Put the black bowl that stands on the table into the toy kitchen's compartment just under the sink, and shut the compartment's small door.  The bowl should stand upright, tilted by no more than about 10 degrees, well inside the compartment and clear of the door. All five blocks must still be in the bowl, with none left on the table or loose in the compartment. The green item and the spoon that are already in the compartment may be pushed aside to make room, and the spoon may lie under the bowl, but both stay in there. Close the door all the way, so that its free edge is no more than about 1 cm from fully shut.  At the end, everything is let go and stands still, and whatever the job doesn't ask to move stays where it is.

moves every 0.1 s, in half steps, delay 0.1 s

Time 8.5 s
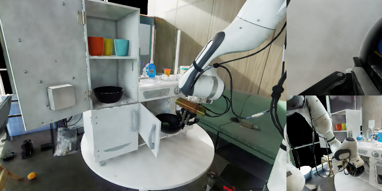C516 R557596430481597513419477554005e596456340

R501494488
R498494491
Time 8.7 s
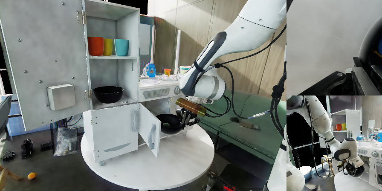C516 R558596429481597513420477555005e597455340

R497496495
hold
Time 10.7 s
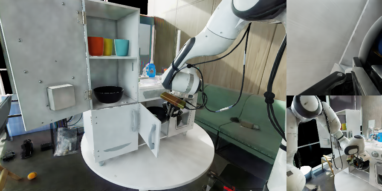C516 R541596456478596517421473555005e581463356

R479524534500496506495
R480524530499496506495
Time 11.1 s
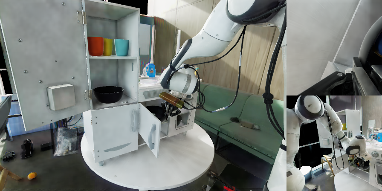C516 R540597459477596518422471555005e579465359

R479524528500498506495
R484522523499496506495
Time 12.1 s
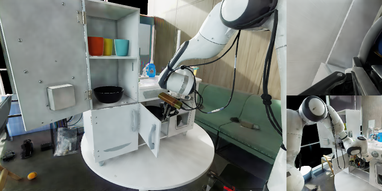C516 R537599463474595517422469554005e578467363

hold
hold
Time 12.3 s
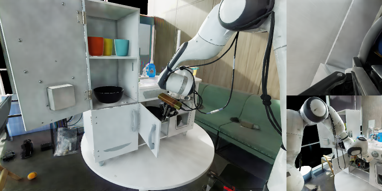C516 R537600463474595517422469554005e577468364

R501498496
R501498496
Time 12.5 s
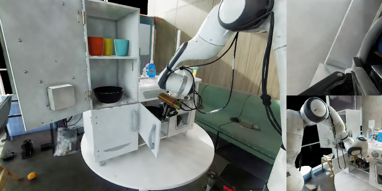C516 R537600464474595517422469554005e577468364

R501498496
R501498496
R501498496
R501498496
R501498496
R501498496
R501498496500502500525
R501498496500502500525
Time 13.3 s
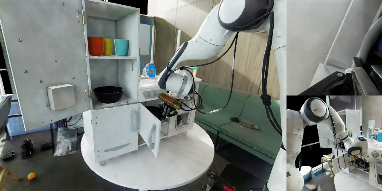C516 R537600464474595517422469554006e577468364

R501498496500502500523
R501498496500502500514
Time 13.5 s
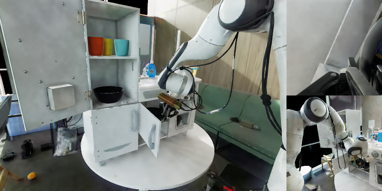C516 R537600464474595517422469554021e577468364

R501498496
R501498496
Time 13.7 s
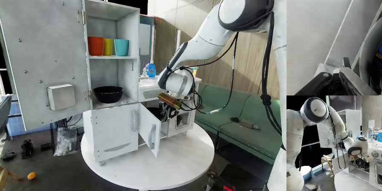C516 R537600464474595517422469554030e577468364

R501498496
hold
hold
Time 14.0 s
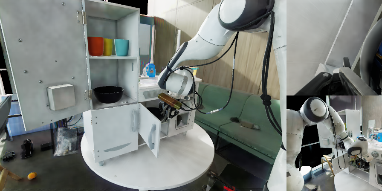C516 R537600463474595517422469554030e577468363

hold
hold
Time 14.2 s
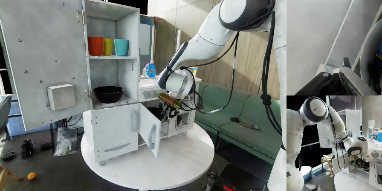C516 R537600463474595517422469554030e577468363

hold
R499500504510500511500
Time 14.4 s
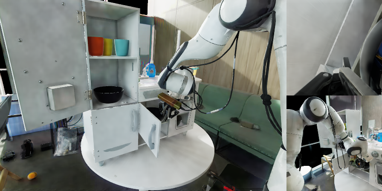C516 R536599463473595517422469554030e577468363

R496500507519500523500
R496498507527498534500
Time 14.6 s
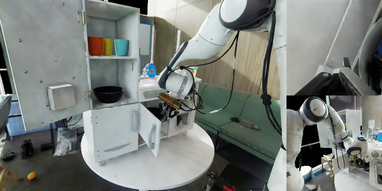C516 R536599463471594519424465555030e578468363

R502498509532496537500
R513484507530496535500
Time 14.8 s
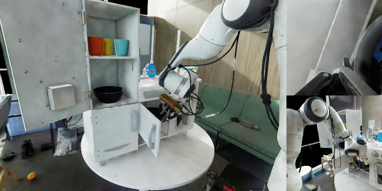C516 R534600463462589525429455553030e579468364

R517470506528496530500
R523454500522496520500
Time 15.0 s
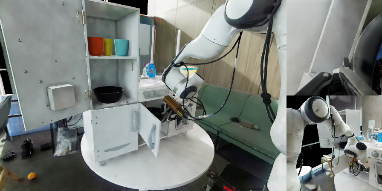C516 R535599463454583530434445550030e582467365

R523440491515494514500
R513450466510494509500
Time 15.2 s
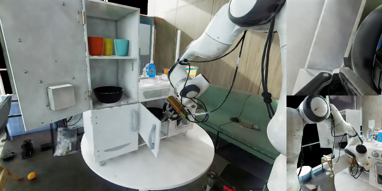C516 R537597463450579535437439548030e585466364

R504464445507494506500
R497488431505494503500
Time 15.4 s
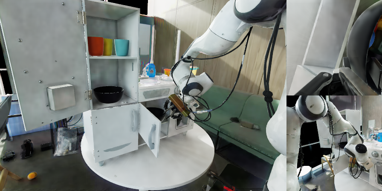C516 R538593462448578536438437546030e586464361

R492506426504494501500
R487530447504494501500
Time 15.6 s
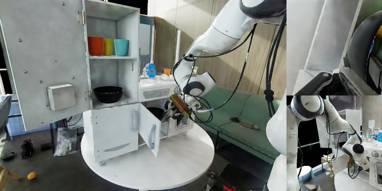C516 R538593456447577536438436546030e587462358

R481550468504496499500
R468546513
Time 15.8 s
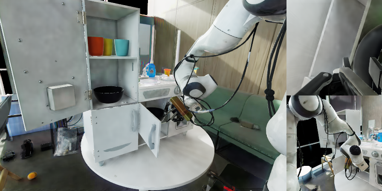C516 R537594452447577536438436545030e587462356

R457540549
R450530576
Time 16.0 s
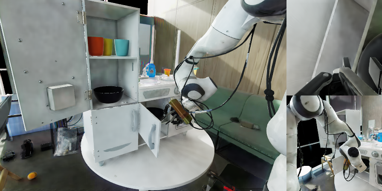C516 R535597450446576536439435545030e586462358

R451524589
R458522584
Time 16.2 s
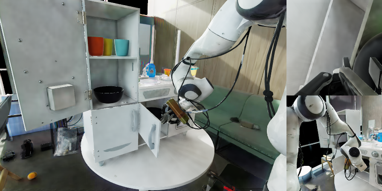C516 R531597454445575536439434544030e585464360

R471522565
R476522556
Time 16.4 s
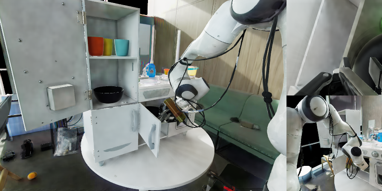C516 R528597458445575536439434543030e583466363

R479520550
R481518549
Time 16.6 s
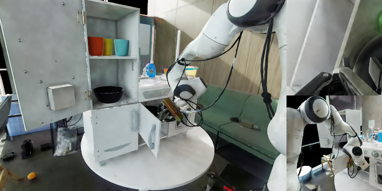C516 R527598461445575536439434543030e583467365

R484516548
R485518544
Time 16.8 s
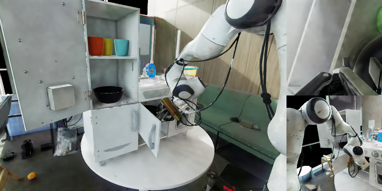C516 R526598463445575536439434543030e582468366

R485518542
R486518540
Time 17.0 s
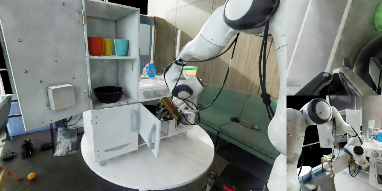C516 R525598464445575536439434543030e581469367

R488518540
R491518535
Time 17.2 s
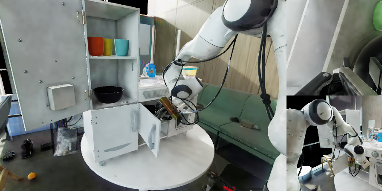C516 R524598465445575536439434543030e581470368

R494518532
R496518526
